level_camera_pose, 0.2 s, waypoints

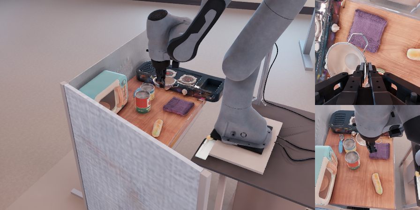R 20 725 1169, 6 98 21, -19 22 -96, 6. Camera 864, 0 58 81, 100 0 0
R505681542506598521481522404006

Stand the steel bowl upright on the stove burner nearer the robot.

R511683554509597521467523409000
